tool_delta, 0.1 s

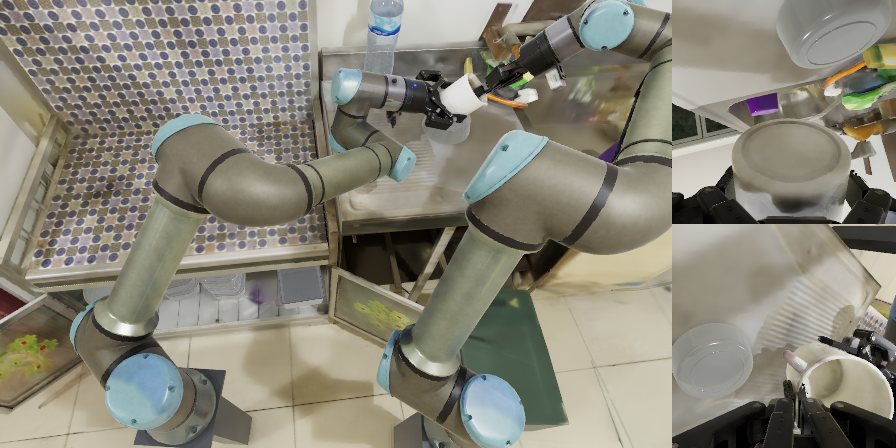R 361 607 769, -63 77 10, -68 -48 -55, 4. L 317 632 759, 95 26 18, -12 -25 96, 88. Camera 984, 2 84 54, 100 -2 0

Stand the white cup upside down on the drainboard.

R500500500500500500496 L500500500500500500496
